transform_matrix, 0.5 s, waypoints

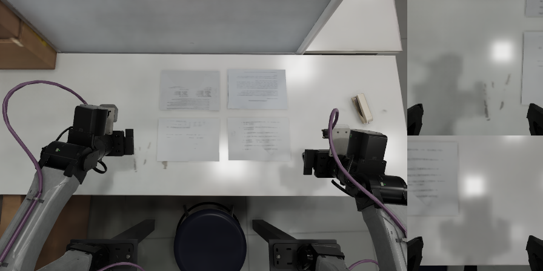R 286 -329 157, 37 0 -93, 0 -100 0, 89. L 339 252 151, 35 1 -94, 0 -100 -1, 89. Camera 203 -3 871, 19 0 -98, 0 -100 0
right matrix: 0.929 0.003 0.369 0.286 0.004 -1.000 -0.003 -0.329 0.369 0.004 -0.929 0.157; gripper: 0.089
left matrix: 0.937 -0.005 0.349 0.339 -0.007 -1.000 0.005 0.252 0.349 -0.007 -0.937 0.151; gripper: 0.089

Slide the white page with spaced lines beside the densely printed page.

right matrix: 0.931 -0.004 0.366 0.286 -0.003 -1.000 -0.003 -0.329 0.366 0.002 -0.931 0.156; gripper: 0.090
left matrix: 0.936 -0.004 0.352 0.339 -0.006 -1.000 0.003 0.252 0.352 -0.005 -0.936 0.151
